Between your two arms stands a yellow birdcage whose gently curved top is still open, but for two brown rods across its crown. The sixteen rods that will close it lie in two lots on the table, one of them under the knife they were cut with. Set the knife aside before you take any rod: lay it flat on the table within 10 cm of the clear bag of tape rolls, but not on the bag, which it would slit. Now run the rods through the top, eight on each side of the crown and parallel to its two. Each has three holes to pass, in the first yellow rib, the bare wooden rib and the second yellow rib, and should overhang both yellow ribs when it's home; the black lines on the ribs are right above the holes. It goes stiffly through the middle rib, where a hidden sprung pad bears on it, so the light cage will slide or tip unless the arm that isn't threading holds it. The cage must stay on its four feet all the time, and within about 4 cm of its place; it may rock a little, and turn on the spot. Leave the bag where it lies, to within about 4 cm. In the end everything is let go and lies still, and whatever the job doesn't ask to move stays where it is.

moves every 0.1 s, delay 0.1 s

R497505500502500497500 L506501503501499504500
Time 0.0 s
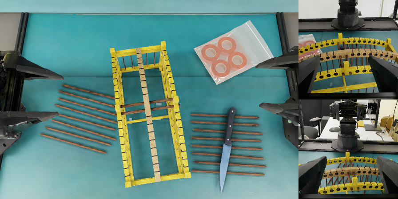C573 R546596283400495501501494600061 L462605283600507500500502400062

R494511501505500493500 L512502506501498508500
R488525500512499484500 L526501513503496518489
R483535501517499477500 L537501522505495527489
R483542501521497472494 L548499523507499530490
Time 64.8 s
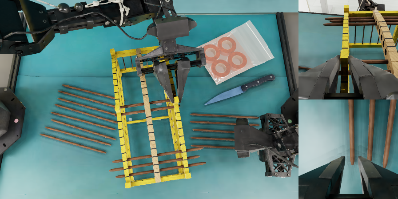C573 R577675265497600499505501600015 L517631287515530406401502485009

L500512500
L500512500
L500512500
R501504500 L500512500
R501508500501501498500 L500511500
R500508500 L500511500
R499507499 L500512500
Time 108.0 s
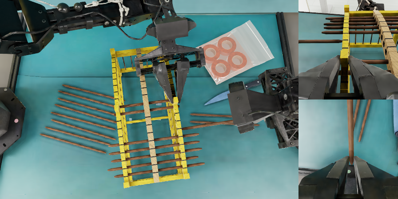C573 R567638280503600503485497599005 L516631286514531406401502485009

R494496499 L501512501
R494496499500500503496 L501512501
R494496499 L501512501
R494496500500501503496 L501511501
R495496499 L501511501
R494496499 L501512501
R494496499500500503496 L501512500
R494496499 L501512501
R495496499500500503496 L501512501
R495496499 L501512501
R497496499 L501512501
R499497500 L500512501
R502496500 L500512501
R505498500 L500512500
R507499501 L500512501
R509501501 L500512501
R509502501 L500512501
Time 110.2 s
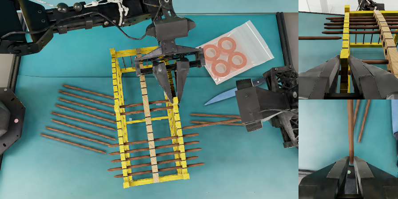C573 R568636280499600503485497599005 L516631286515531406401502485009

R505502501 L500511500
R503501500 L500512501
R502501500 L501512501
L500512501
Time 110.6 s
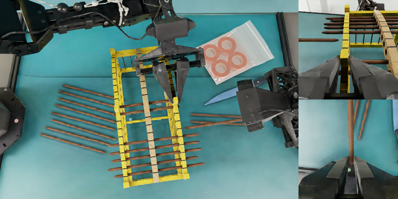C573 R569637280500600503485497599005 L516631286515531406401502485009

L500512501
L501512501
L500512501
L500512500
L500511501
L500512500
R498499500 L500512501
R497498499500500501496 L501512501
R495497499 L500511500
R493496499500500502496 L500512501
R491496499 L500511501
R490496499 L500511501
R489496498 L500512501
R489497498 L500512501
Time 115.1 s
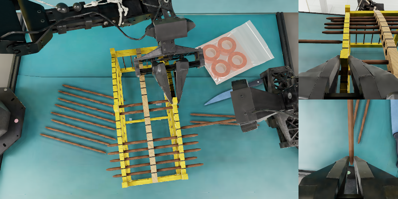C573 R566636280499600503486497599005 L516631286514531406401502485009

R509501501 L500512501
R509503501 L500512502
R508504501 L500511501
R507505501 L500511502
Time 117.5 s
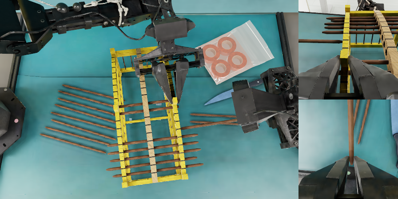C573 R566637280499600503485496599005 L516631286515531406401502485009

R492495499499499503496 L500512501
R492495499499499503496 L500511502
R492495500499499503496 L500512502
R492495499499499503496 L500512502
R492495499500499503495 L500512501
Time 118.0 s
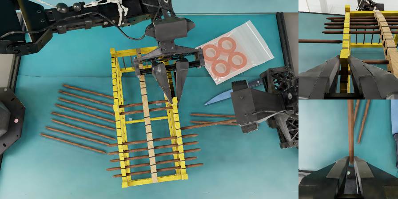C573 R566637280500600503485497599005 L516631286514531406401502486009

R493496499500499503496 L501512503
R494496499 L501512502
R494496499 L501512502
R494496499 L501512502
R494496499 L501511502
R494496499 L501512502
R494496499 L501511502
R494496499 L501512502
R494497499 L501512502
R494496499 L501511502
R494497499 L501512502
R494497499 L501511503
R494497499 L501511502
R494497500 L501511502
R494497499 L501512502
R496496499 L501511502
R498496500 L500512502
R501496500 L500511502
R505497501 L500512502
R507498501 L500511503
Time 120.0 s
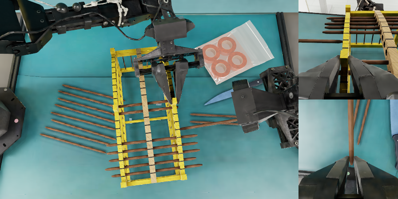C573 R566636280498600503484497599005 L516631286514531406401502486009

R508500501 L500512502
R509503501 L500512502
R507504501 L500512502
R506504501 L500512502
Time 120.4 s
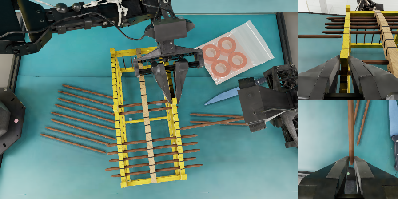C573 R566634280495600503484496599005 L516631286514531406401502486009

R506504501 L500512502
R506504501 L500511502
R506504501 L500512503
R504503501 L500512502
R503502501 L500511503
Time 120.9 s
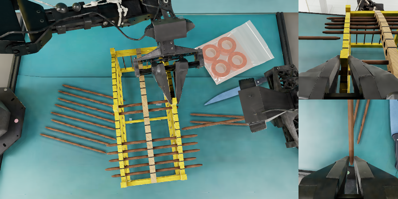C573 R567635280496600503484496599005 L516631286514531406401502485009

L500512502
L500512502
L500512502
L500511502
L500511501
L500512503
L500512502
R497499499 L500512502
R495498499500501501496 L500512502
R493498499 L500512502
R491498499 L500512502
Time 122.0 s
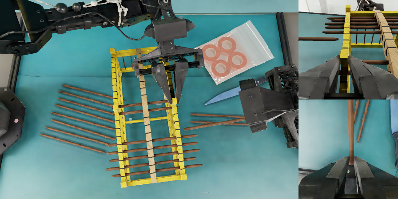C573 R568636280497600503484496599005 L516631286514531406401502485009

R489497499 L500512502
R488497498 L500512502
R489497498 L500512502
R489496499 L500512502
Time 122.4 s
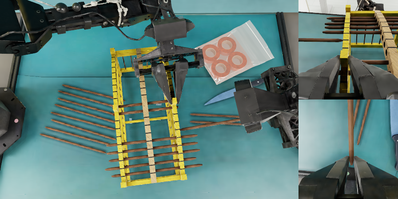C573 R566636280498600503484496599005 L516631286514531406401502485009

R490496498 L500512502
R491496499 L500512502
R491495499499501503495 L500513502
R491495499499501503496 L500512502
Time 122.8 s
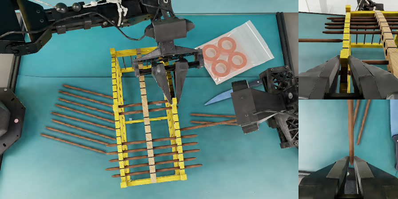C573 R566636280499600503484497599005 L516631286514531406401502485009

R491495498499501503496 L500512502
R491495498500501503495 L501512502
R492495499500500503496 L500512502
R493495499 L501511503
R493495499500501503496 L501512503
R493495499500501503496 L501512502
R493495499500501503496 L501511503
R493496499499501503496 L501512502
R493496499499501503496 L501512502
R493495499500500503496 L501512502
R493496499 L501511502
R493495499500501503496 L501511502
R493495499500500503496 L501511503
R493495499500500503496 L501512502
R493495499500501503496 L501512503
R495495499500501503496 L501512502
R498495500500501503496 L500512500
R501495500499501503496 L500512500
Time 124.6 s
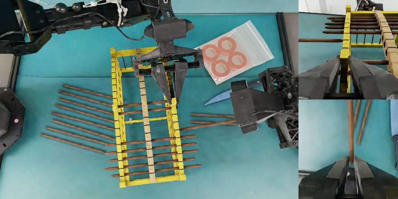C573 R565636280499600503484497599005 L515631286514531406401502486009

R505496500 L500511500
R507497501 L500512500
R509500501 L500511500
R507501501 L500511500
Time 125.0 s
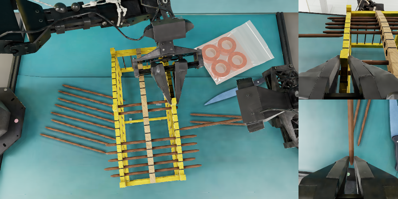C573 R566634280496600503484497599005 L515631286515531406401502485009

R505502501 L500511500
R504502501 L501512500
R504502501 L500512500
R504502501 L500511500
R503502501 L501512500
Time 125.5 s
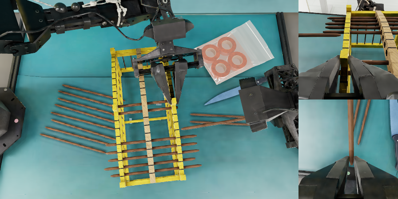C573 R567634280495600503484497599005 L515631286515531406401502485009

R503502501 L500512499
R502501500 L500511500
L501512500
L500511500
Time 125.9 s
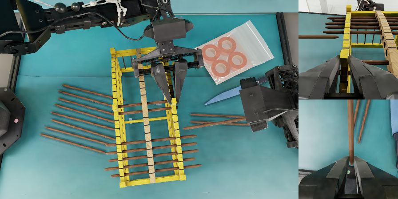C573 R568635280496600503484497599005 L515631286515531406401502485009

L501511500
L500512500
L500511500
L500511500
L500512500
R498501500 L500512500
R496501499500499500496 L500511500
R493501499 L500511500
R491501500 L501511500
R490500499 L501512500
R489498499 L500511500
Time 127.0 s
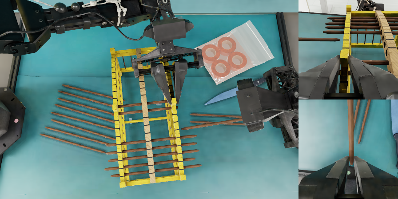C573 R567636280497600503485497599005 L515631286515531406401502485009

R488496499 L500512500
R488496499 L501512500
R490496499 L501512500
R491495498 L500512500
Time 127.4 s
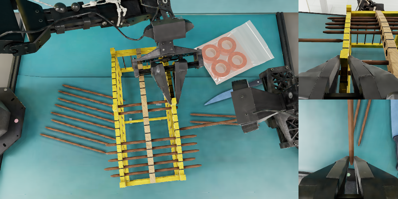C573 R565636280498600503485497599005 L515631286515531406401502485009

R491495499 L500511501
R491495499 L500510500
R492495499 L500511500
R491495499 L500512500
R492495499 L501511500
R492496499 L501511500
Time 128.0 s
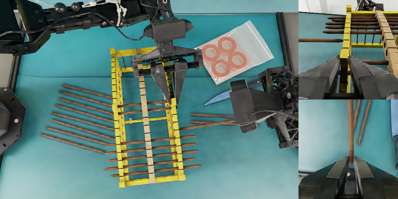C573 R565636280499600503485497599005 L515631286515531406401502485009

R492496499 L501512500
R492496499 L501511500
R493496500 L501511500
R492496499 L501512500
R493496499 L501511501
R493496499 L501512500
R492495499 L501512500
R493496499 L501511500
R495496499 L501511500
R498495500 L501512500
R501495500 L501511500
R505496500 L501512500
R507498500 L501511500
R509501501 L501512500
R507502501 L501512500
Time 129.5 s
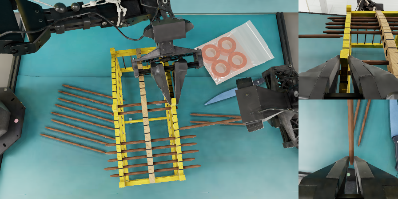C573 R566635280496600502485497599005 L515631286515531406401502485009

R505502500 L501512500
R504502500 L501512500
R504502500 L501512500
R504502500 L501512501
R503502500 L501512500
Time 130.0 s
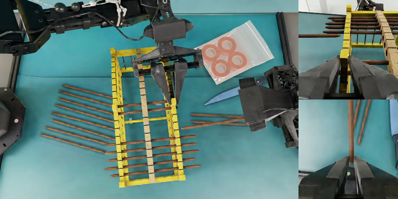C573 R567635280495600502485497599005 L515631286515531406401502485009

R502501501 L501512500
L501512500
L501512500
L501512500
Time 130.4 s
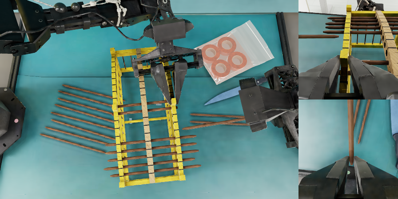C573 R567635280496600503484497599005 L515631286515531406401502485009

L501513500
L501511501
L501512500
L501511500
L501512500
R498501500 L501512500
R496502499500500499495 L501512500
R494502499 L501511500
R492501499 L501512500
R489499499 L501511500
R488497499 L501511500
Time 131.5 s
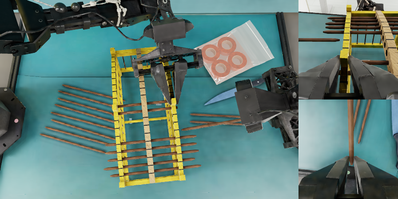C573 R567636280498600503484497599005 L515631286515531406401502485009

R488497499 L501512500
R489496498 L501512500
R491496499 L501512500
R492496499 L501512500
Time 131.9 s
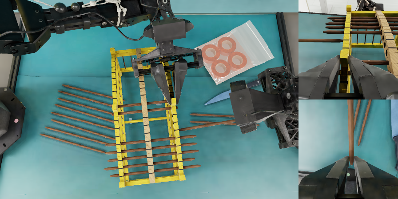C573 R565637280499600503484497599005 L515631286515531406401502485009

R492496499 L501512500
R492496498 L501511501
R492495499 L500511500
R492496499 L501512500
R493496499 L501511500
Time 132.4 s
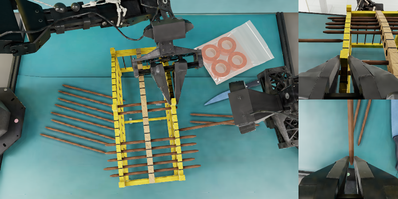C573 R565637280500600503484497599005 L515631286514531406401502485009

R492496499 L501512501
R492496499 L501512501
R492496499 L501512500
R492496499 L501512500
R493496499 L501511500
R492495499500501503496 L501512500
R492496499 L501513500
R493495499 L501512500
R495495499 L501511500
R498496499 L501511501
R501495499500500503496 L501511500
R505496500 L501512501
R507498500 L501512500
R509500500 L501511500
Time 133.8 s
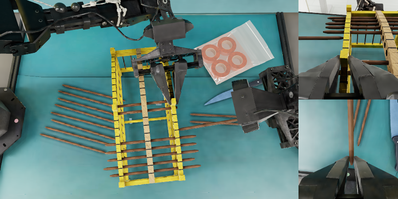C573 R565635280497600503484497599005 L515631286514531406401502485009

R507501500 L501511501
R505502500 L501512500
R504502500 L501511500
R504502500 L501512500
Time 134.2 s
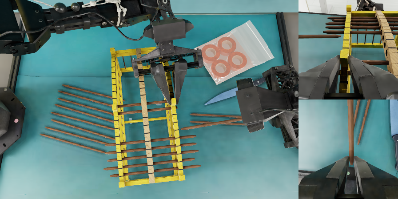C573 R566635280497600503484497599005 L515631286514531406401502485009

R504502500 L501511500
R503502500 L501512501
R502502500 L501512501
R502501500 L501511500
L501512501
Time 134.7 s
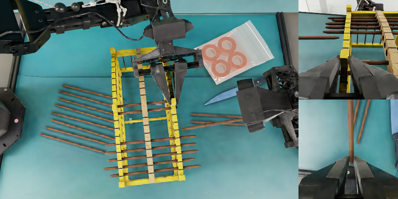C573 R567636280497600503484497599005 L515631286514531406401502485009

L501512500
L501512501
L501511500
L501513500
L501511500
R498500500 L501512500
R496500499 L501512500
R493499499 L501511501
R491499499 L501512500
R489498498 L501511501
R489497498 L501511501
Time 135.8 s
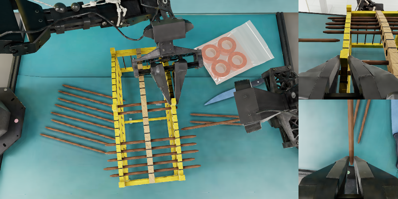C573 R567636280499600503484497599005 L515631286514531406401502485009

R489496498 L501512501
R489496498 L501512501
R490496498 L501511500
R492497499 L501512501
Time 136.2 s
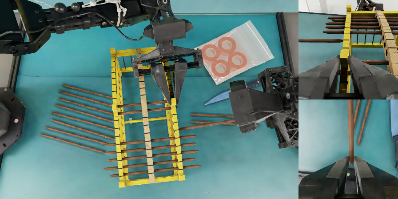C573 R565637280499600503484497599005 L515631286514531406401502485009

R492495499 L501511501
R492495499500500503496 L501512501
R492495498 L501512500
R492495498 L501511500
R492496499 L501511501
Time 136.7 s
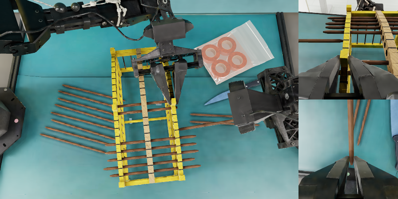C573 R565637280500600503484497599005 L515631286514531406401502485009

R493496499 L501512501
R493496499 L501511500
R492496499499500503496 L501511501
R491495499499500503496 L501511500
R492496499499500503496 L501512500
R492496499499500503496 L501511501
R492496499499500503496 L501512501
R492496499499500503496 L501512500
R492496499500500503496 L501512501
R492495499500500503496 L501512500
R492495499499500503496 L501511500
R492495499499499503496 L501512500
R495496500500500503496 L501512500
R497496500500500503496 L501511501
R501496500499500503496 L501511501
R504496500499500503496 L501512500
R506497501 L501511500
R509500501 L501513501
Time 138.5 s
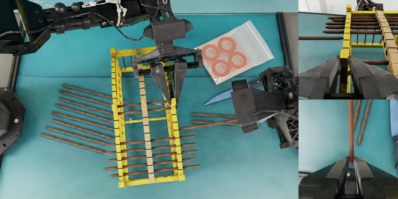C573 R565635280497600503484497599005 L515631286514531406401502485009

R507502502 L501511501
R505502501 L501511501
R504502502 L501511500
R503501501 L501512501
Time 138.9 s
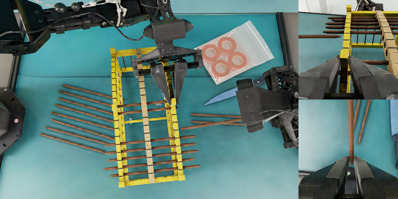C573 R566635280497600503484497599005 L515631286514531406401502485009

R502501501 L501512501
R503502501 L501511500
R502501501 L501512501
R502501500 L501511501
L501511500
L501512501
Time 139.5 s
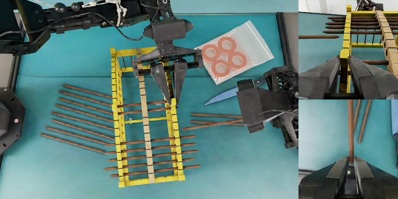C573 R567636280497600503484497599005 L515631286514531406401502485009

L501512500
L501511500
L501512500
L501512501
L501511501
L501512500
L501511501
L501512500
L501512501
R504500501 L500511501
R508500501 L500512501
R512502499501502501495 L500512500
R515504496501503502495 L500511501
R514504494500504503495 L500512500
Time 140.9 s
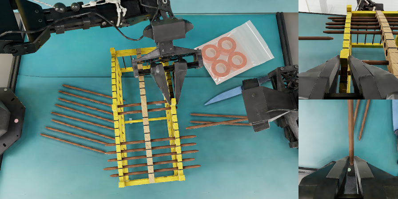C573 R570636280497600503486497599005 L515631286515531406401502485009

R512504493500503503495 L500511501
R507502496 L500512500
R503501497 L501511501
R496500498 L501512500
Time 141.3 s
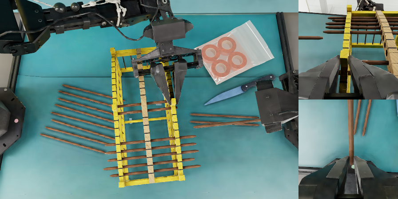C573 R574637279495600503489496599005 L515631286515531406401502485009

R492500498 L500511500
R487500497 L500512501
R484499497 L500512501
R483497497 L500512501
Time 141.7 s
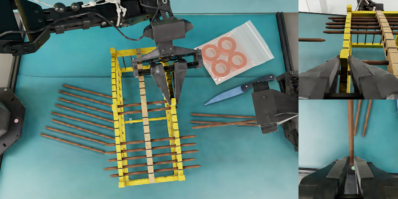C573 R573638279496600503489496599005 L515631286515531406401502485009

R484496497 L500512500
R488496498 L500512500
R491496498 L500512501
R493496498 L500511501
